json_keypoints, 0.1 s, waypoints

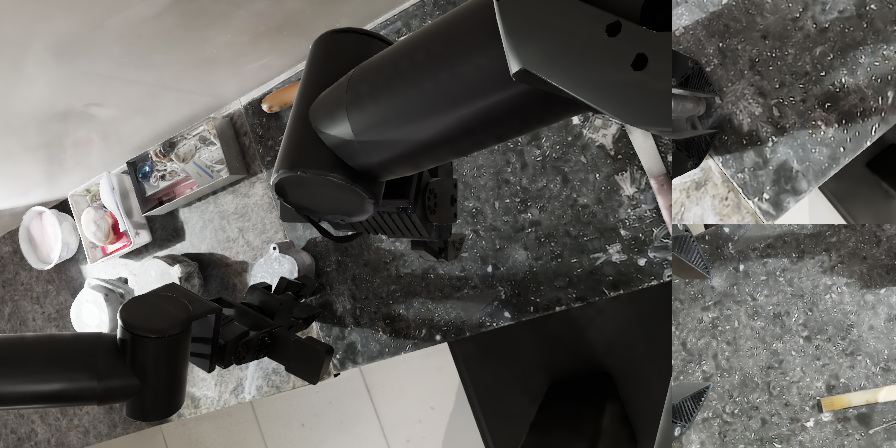R 296 -97 141, 0 0 -100, 94 -35 0, 89. L 228 205 25, 0 -1 -100, -77 63 -1, 31. Camera 246 -295 851, 9 45 -89, -31 -83 -46
{"right": {"points": [296.4, -96.3, 260.5, 245.0, -77.7, 140.6, 347.0, -115.8, 140.4]}, "left": {"points": [228.5, 206.0, 144.8, 208.6, 221.0, 24.7, 248.2, 188.6, 25.0]}}

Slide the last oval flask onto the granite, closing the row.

{"right": {"points": [297.1, -96.1, 261.2, 245.8, -77.4, 141.2, 347.9, -115.5, 141.1]}, "left": {"points": [232.8, 226.8, 145.4, 215.5, 244.5, 25.3, 250.9, 208.4, 25.5]}}
